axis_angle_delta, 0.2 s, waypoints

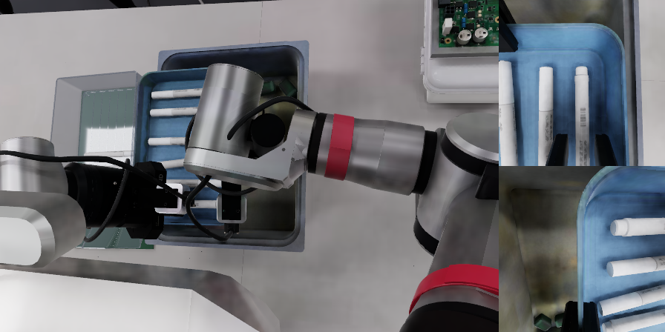R 240 31 154, -1 23 -97, -4 97 23, 2. L 163 132 159, 2 -42 -91, -100 -4 0, 22. Camera 134 -186 856, 13 26 -96, 7 -96 -26

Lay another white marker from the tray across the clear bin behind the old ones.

right position: 0.0 0.0 0.0; rotation: 0.48 -0.82 0.31 0.1; gripper: 0.0
left position: -0.1 0.0 -1.1; rotation: 0.10 0.09 -0.99 0.4; gripper: 0.6
